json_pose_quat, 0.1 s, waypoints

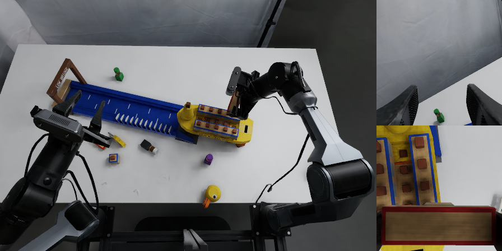R 355 -175 190, 19 32 -93, 93 -37 6, 95. L 242 212 391, 96 -25 -15, -29 -87 -39, 47. Camera -6 2 851, 38 -2 -92, -1 -100 2
{"right": {"position": [0.355, -0.175, 0.190], "rotation": [0.078, -0.809, -0.557, -0.171], "gripper": 0.095}, "left": {"position": [0.242, 0.212, 0.391], "rotation": [0.048, -0.716, 0.247, -0.652], "gripper": 0.047}}

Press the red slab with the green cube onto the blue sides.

{"right": {"position": [0.329, -0.184, 0.177], "rotation": [0.092, -0.803, -0.568, -0.157], "gripper": 0.054}, "left": {"position": [0.242, 0.212, 0.392], "rotation": [0.047, -0.715, 0.247, -0.652]}}
